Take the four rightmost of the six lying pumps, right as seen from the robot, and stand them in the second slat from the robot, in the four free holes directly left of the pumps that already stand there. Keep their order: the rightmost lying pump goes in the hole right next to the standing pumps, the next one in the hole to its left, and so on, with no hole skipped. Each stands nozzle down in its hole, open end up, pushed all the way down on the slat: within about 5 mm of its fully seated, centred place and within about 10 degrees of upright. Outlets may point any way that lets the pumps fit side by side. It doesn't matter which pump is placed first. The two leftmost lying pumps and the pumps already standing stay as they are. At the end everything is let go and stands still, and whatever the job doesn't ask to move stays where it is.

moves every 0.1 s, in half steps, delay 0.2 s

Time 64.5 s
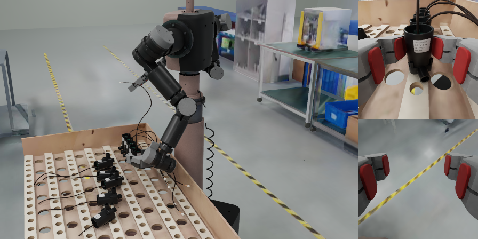C520 R432678885430565529537499593106e555642843 L452710694458530586591507541040e511627627 E500548

hold
hold
hold
hold
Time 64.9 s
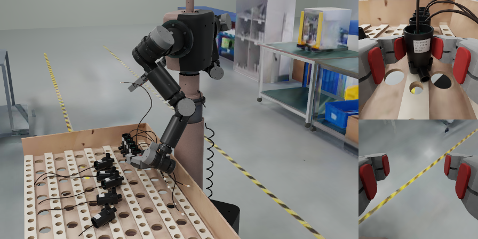C520 R432678885430565529537499593106e555642843 L452711694459530586591507541040e510628628 E500548

L500500500500500500530
L500500500500500500530
L500500500500500500509
hold
L500500500500500500505
hold
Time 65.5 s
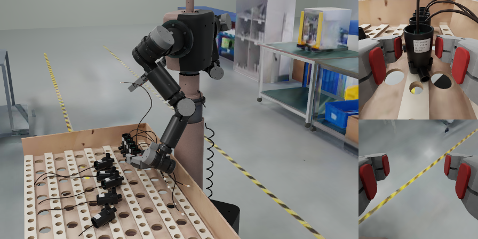C520 R432678885430565529537499593106e555642843 L452711694459530586591507541066e510628628 E500548

hold
hold
hold
hold
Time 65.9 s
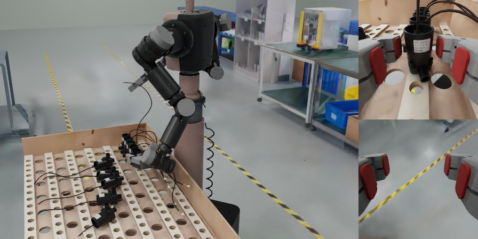C520 R432678885430565529537499593106e555642843 L452711695459530586591507541067e510628628 E500548

hold
hold
hold
hold
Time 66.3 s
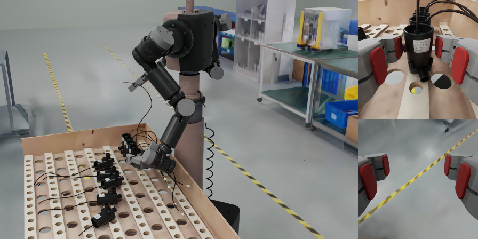C520 R432678885430565529537499593106e555642843 L452711695459530586591507541066e510628628 E500548

hold
hold
hold
hold
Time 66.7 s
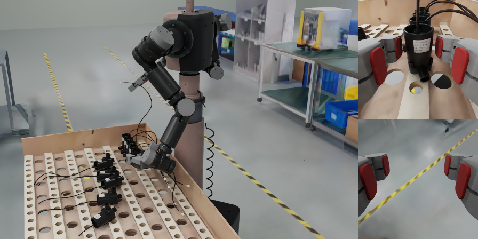C520 R432678885430565529537499593106e555642843 L452711695459530586591507541067e510628628 E500548

hold
hold
hold
hold
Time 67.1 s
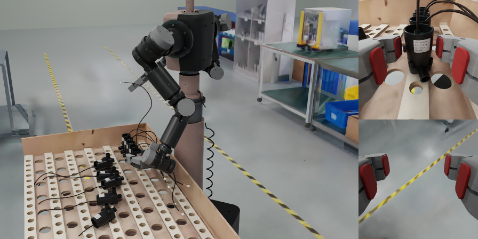C520 R432678885430565529537499593106e555642843 L452711695459530586591507541067e510628628 E500548

hold
hold
hold
hold
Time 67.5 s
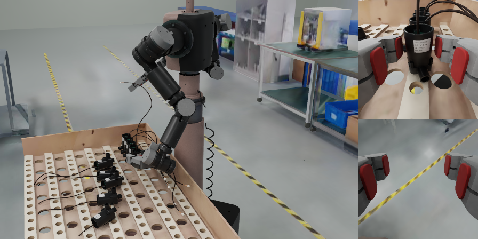C520 R432678885430565529537499593106e555642843 L452711695459530586591507541066e510628628 E500548

hold
hold
hold
hold
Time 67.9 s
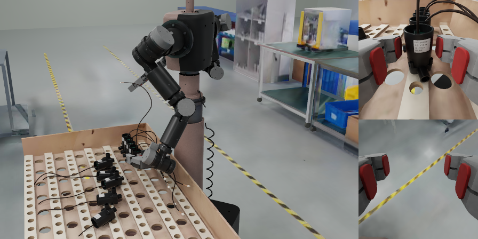C520 R432678885430565529537499593106e555642843 L452711695459530586591507541068e510628628 E500548

hold
hold
hold
hold
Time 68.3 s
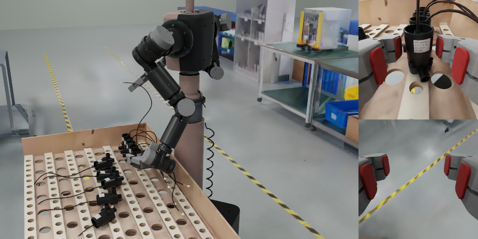C520 R432678885430565529537499593106e555642843 L452711695459530586591507541066e510628628 E500548

hold
hold
hold
hold
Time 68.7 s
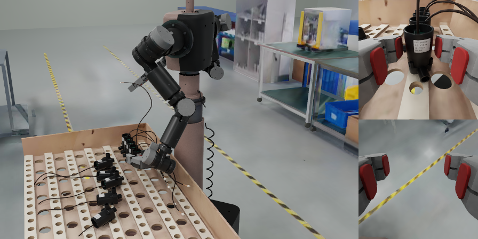C520 R432678885430565529537499593106e555642843 L452711695459530586591507541067e510628628 E500548

hold
hold
hold
hold
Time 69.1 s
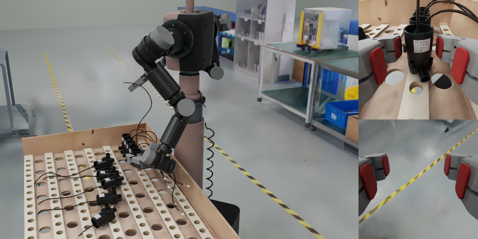C520 R432678885430565529537499593106e555642843 L452711695459530586591507541068e510628628 E500548

hold
hold
L500498500499510494500
L500496500501522487500
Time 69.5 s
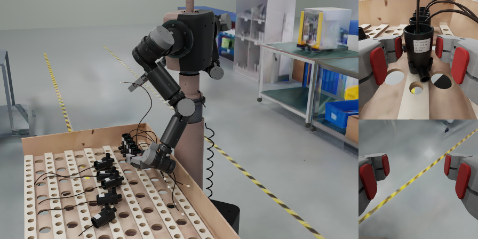C520 R432678885430565529537499593106e555642843 L452711695459530586591507541066e510628627 E500548

L500494500496530491500
L500494500495532498500
L500494500494534500500
L500494500493534499500
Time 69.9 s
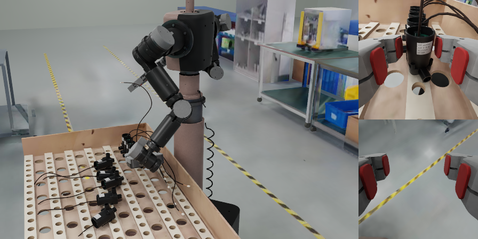C520 R432678885430565529537499593106e554642843 L452710694474533591596501527067e505628622 E500548

L500494500494532500500
L498494501494532500500
L498494501494534500500
L500494500494534500500
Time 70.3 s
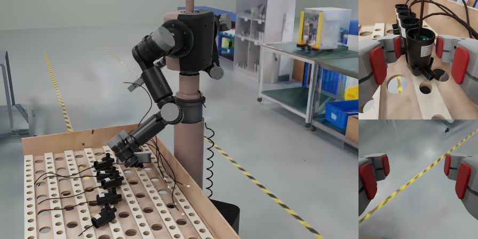C520 R432678885430565529537499593106e554642843 L453709694497537593600501503067e494629615 E500548

L498494501494532500500
L498494501494532502500
L497496499496520502500
L497500499498506501500
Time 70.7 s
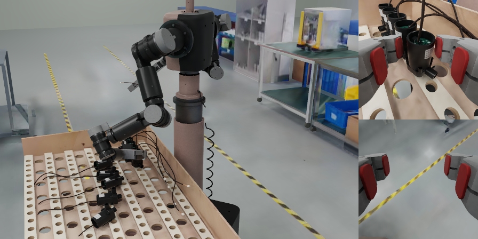C520 R432678885430565529537499593106e555642843 L453708695519541589598500479066e480630611 E500548

Le503504507
hold
hold
hold
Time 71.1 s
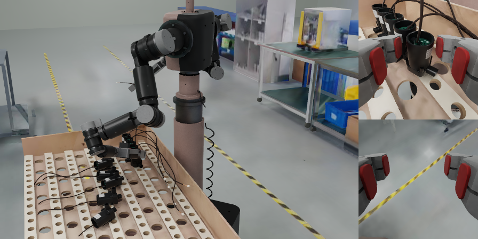C520 R433678886430565529538499593106e555642843 L452708695525543587596501472068e474630612 E500548

hold
hold
hold
hold
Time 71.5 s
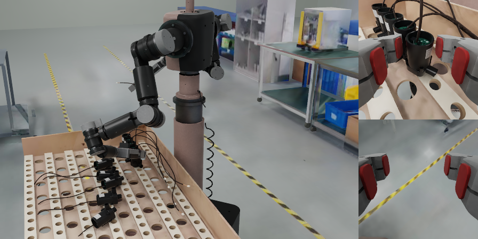C520 R433678886430565529538499593106e555642843 L452708695525543587596501472066e474630612 E500548

hold
hold
hold
hold
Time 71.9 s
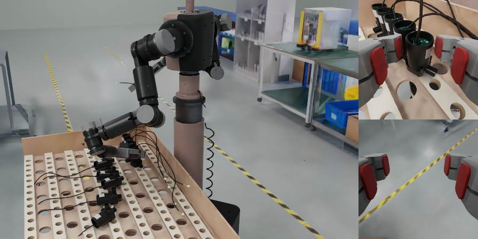C520 R433678886430565529538499593106e555642843 L452708695525543587596501472067e474630612 E500548

hold
hold
hold
hold
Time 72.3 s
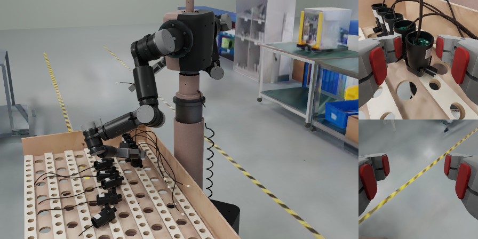C520 R433678886430565529538499593106e555642843 L452708695525543587596501472068e474630612 E500548

hold
hold
hold
hold
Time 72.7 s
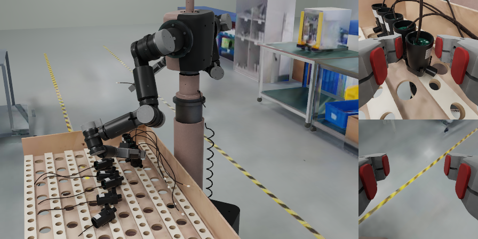C520 R433678886430565529538499593106e555642843 L452708695525543587596501472066e474630612 E500548

hold
hold
hold
hold
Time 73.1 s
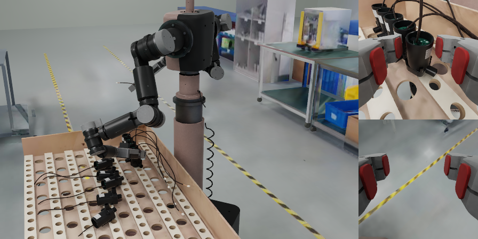C520 R433678886430565529538499593106e555642843 L452708695525543587596501472068e474630612 E500548

hold
hold
hold
hold
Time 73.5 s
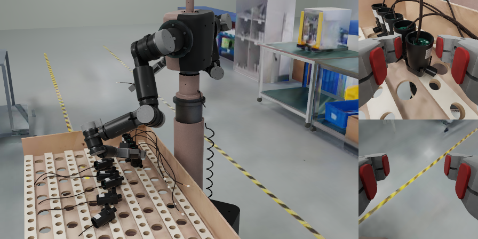C520 R433678886430565529538499593106e555642843 L452708695525543587596501472067e474630612 E500548

hold
L500498500500500500474
L502500499500500500477
L502500499500500500508
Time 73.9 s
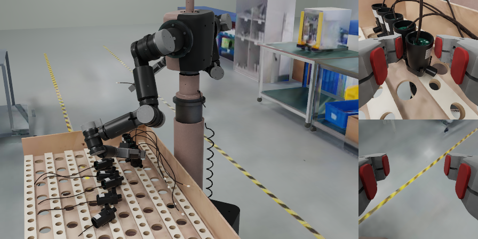C520 R433678886430565529538499593106e555642843 L452708695525543587596501472055e474630612 E500548

L502500499
L504500498
L503500497
L503500497500500500506
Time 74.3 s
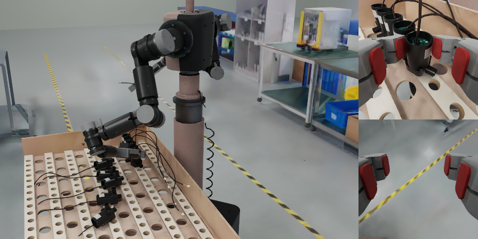C520 R433678886430565529538499593106e555642843 L452708695525543587596501472040e474630612 E500548

hold
L500500500500484500500
L500498500500470500505
L504500498500466500500
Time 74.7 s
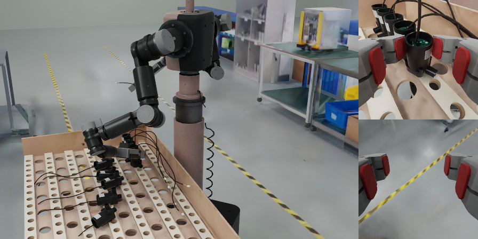C520 R433678886430565529538499593106e555642843 L452708695523543588597501474041e477630612 E500548

L502500499500466500505
L501500497502464499500
L501500497502464499500
L502500499500464500500
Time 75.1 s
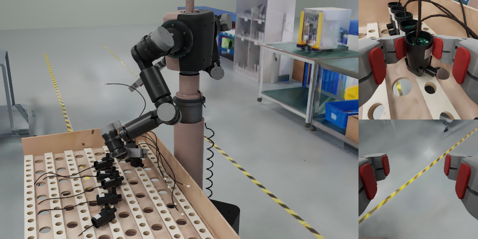C520 R433678886430565529538499592106e555642843 L452708695501542591600502498043e495628615 E500548

L502498499500466500500
L502498499499466498500
L500500500499464498500
L501500502500464500500
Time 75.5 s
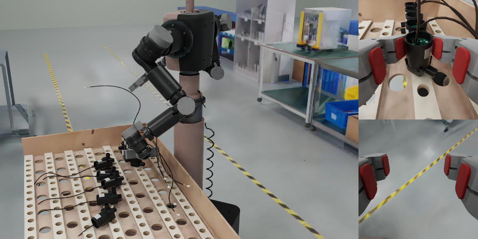C520 R433678886430565529538499593106e555642843 L451708695478542588597502524042e512624624 E500548

L501498502502464499500
L500498500502464499500
L500500500500466500500e534476575
L500500500500480500500
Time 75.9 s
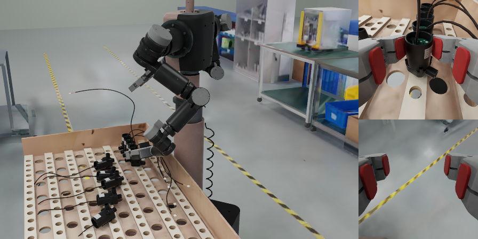C520 R433678886430565529538499593106e555642843 L451708695455541579588502548042e524619637 E500549

L500500500502494499500
hold
hold
hold
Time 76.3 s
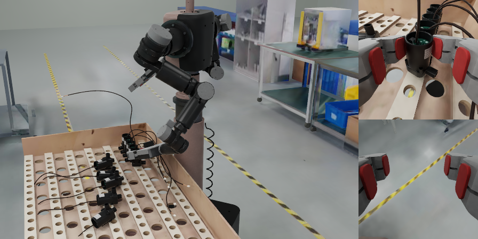C520 R433678886430565529538499593106e555642843 L451708695446541574581501559042e528616645 E500549

hold
L500498500500500500528
L500498500500500500528
L500500500500500500509
hold
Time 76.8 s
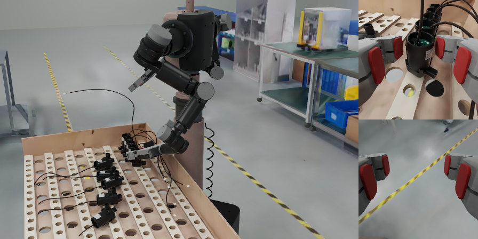C520 R433678886430565529538499593106e555642843 L452708695446541574581501559064e528616645 E500549

hold
hold
hold
hold
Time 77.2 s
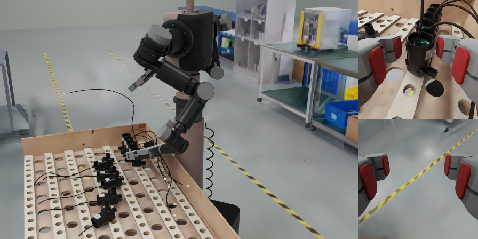C520 R433678886430565529538499593106e555642843 L452708695446541574581501559067e528616645 E500549

hold
hold
hold
hold
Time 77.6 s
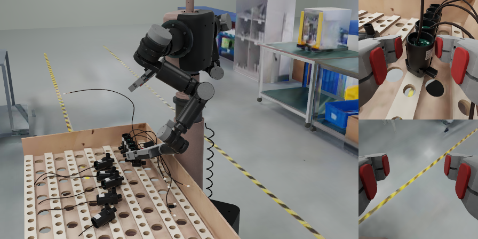C520 R433678886430565529538499593106e555642843 L452708695446541574581501559067e528616645 E500549

hold
hold
hold
hold
